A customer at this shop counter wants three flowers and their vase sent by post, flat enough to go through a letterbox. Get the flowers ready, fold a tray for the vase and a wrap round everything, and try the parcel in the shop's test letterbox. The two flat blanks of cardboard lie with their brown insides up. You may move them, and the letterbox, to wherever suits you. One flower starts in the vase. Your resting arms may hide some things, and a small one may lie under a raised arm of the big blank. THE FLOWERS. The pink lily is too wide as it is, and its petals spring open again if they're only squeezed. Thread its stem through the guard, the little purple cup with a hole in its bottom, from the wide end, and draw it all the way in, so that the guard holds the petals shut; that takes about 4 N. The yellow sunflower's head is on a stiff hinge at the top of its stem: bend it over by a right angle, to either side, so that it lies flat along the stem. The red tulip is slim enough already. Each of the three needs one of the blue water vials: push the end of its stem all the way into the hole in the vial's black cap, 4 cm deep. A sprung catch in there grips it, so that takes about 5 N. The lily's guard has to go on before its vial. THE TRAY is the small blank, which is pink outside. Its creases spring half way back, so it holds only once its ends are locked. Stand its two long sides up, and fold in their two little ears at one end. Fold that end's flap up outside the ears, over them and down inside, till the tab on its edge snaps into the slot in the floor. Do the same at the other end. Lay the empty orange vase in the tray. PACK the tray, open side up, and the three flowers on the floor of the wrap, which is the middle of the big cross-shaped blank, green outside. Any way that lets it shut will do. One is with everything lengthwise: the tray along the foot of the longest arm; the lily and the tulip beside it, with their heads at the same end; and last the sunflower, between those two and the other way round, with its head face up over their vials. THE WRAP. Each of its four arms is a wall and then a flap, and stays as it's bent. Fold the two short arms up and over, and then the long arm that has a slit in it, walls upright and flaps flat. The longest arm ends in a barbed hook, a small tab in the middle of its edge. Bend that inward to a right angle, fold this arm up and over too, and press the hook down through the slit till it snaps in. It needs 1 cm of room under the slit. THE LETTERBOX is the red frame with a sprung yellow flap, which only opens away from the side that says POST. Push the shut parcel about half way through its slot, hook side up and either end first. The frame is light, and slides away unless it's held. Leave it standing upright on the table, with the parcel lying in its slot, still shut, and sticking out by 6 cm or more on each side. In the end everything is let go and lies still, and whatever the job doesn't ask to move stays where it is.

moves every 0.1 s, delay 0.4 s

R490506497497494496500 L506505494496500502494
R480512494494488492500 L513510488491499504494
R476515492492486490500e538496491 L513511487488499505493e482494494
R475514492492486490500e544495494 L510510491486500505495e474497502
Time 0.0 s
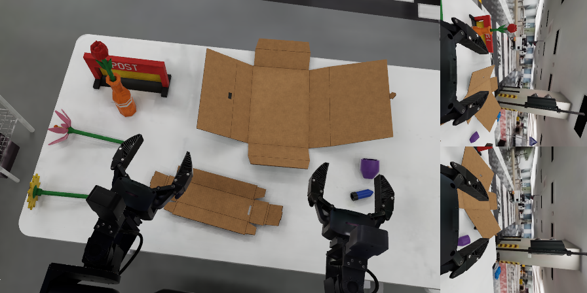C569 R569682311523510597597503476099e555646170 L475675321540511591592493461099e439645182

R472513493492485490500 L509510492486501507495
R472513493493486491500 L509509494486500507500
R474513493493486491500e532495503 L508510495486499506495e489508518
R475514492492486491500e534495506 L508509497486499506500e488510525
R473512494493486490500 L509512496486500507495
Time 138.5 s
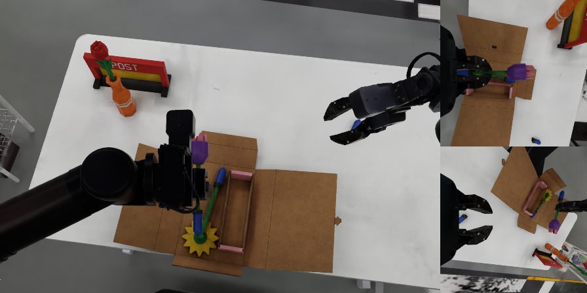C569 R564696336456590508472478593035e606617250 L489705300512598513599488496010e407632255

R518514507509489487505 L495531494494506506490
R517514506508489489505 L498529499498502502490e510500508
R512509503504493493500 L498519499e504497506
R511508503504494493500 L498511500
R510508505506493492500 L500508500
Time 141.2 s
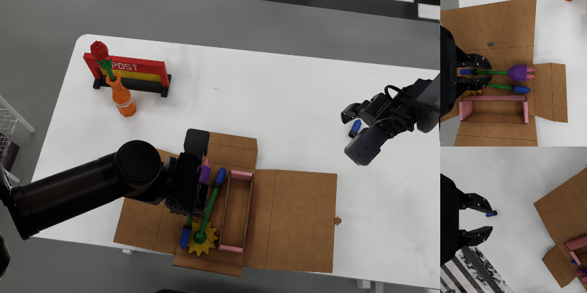C569 R584711344493595530427475563039e606614252 L484725295500600497598500481018e415631264

R514513505507490489500 L486490521515498500500e478489493
R509511501504493493500 L482490522518498499500e474488490
R501505498 L484489521518499499500
L483490519517498499500
L484491519517498499500
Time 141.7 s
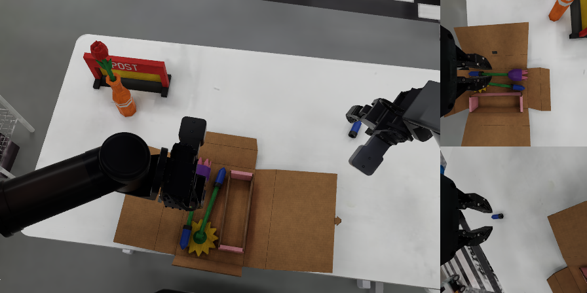C569 R590715347503592539417480552039e606615251 L482713299500600506599501483018e410628263

L483491519517498499500
L483491519517498499500
L482492518517498499505
L483492518517498499505
L482492519517498499505
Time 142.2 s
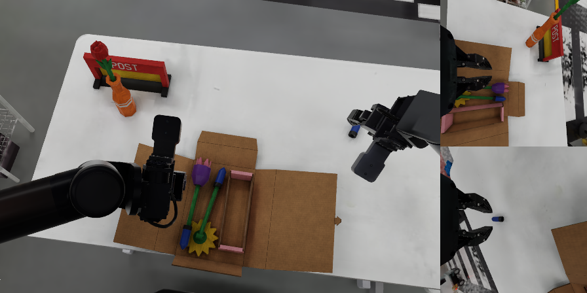C569 R591717347505591541414482548039e606615251 L473707312500592539599505488018e398623257

L482493519517497499500
L481494519517497500500
L481495518516498500500
L479495519517497500500
L479494520517497500500
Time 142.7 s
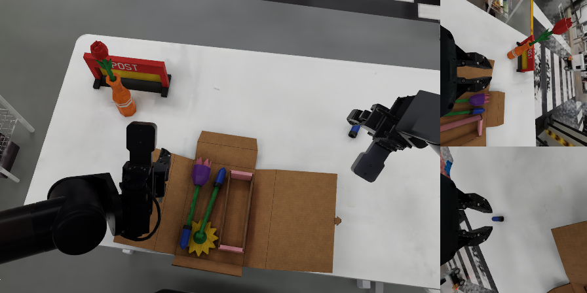C569 R591717347504591541414482548039e606615251 L464701325500573568600506494022e392622250

L481496519516497499505
L480494521517497499505e508516489
L480495521517497500500e512518489
L478495521517497500500
L486498512510498500500
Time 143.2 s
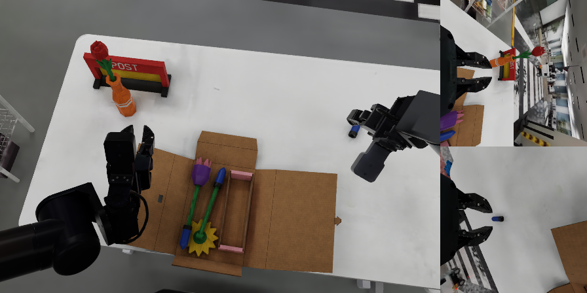C569 R591717347504591541414482548039e606615251 L454695337497547588600506501024e392625245

L486499510508498500500
L489494514511498499500
L486497514511497500500
L492500507506498501500
L492500505504499501500
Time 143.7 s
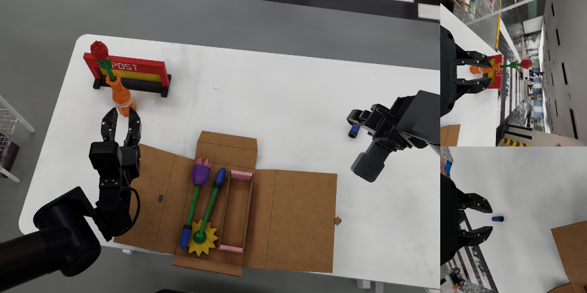C569 R591717347504591541414482548039e606615251 L446690347494519598600503505027e398632242

L493497507506499500500
L493498507505499500500
L495499506504499500500
L494498506505499500500
L495498506505499500500
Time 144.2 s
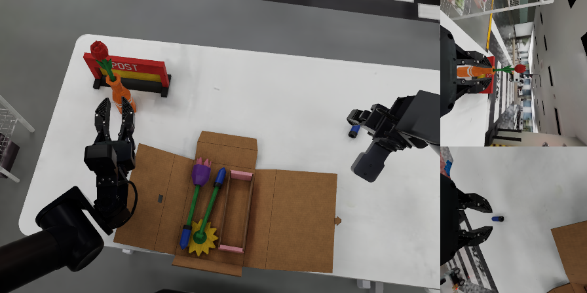C569 R591717347504591541414482548039e606615251 L442688351492506599600503508027e403636242

L494498506504499500500
L496498505503499500500
L498499503
hold
hold
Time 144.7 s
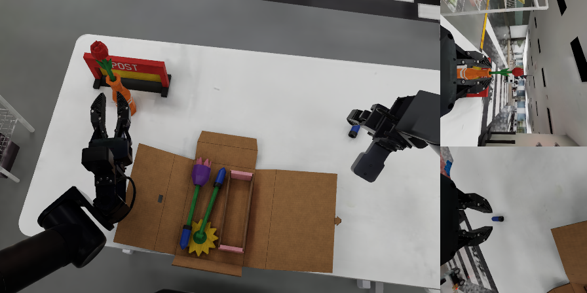C569 R591717347504591541414482548039e606615251 L440688354491498600600502509027e408640243

hold
L503498508497493498500
L505497517494485496500
L511492522494483494500
L510492522494484494500
L506494513497491497500
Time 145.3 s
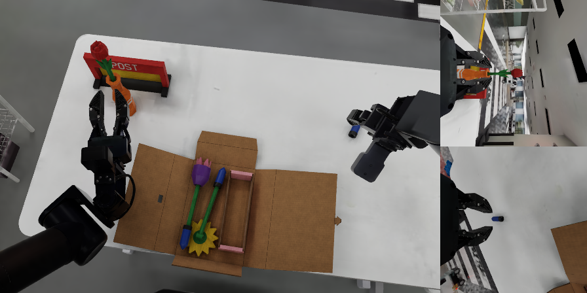C569 R591717347504591541414482548039e606615251 L438688355488497599599502512027e411641244

L505495512498492498500
L502500512495489498500
L506495514496490497500
L502496509499494498500
L501498506499495498500
